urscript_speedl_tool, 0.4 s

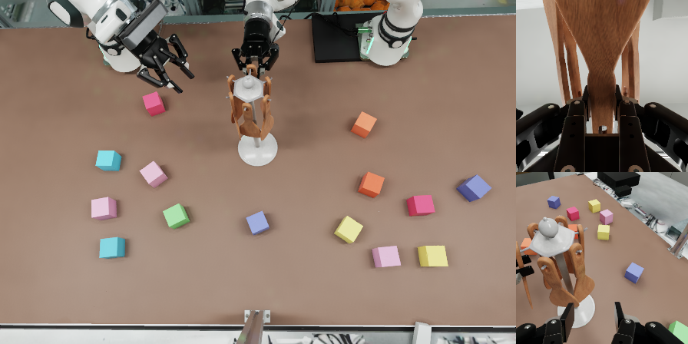R -210 660 457, 59 70 -39, -51 -4 -86, 49. L -39 734 519, -7 3 -100, 100 -6 -7, 27. Camera 1079, -3 95 31, 100 3 0

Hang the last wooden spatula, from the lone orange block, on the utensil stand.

speedl(in_tool([0.000, 0.000, 0.000, 0.00, 0.00, 0.00]), a=5) # right
rq_move(117) # right
speedl(in_tool([0.001, -0.001, 0.001, 0.00, 0.00, 0.00]), a=5) # left
rq_move(254) # left
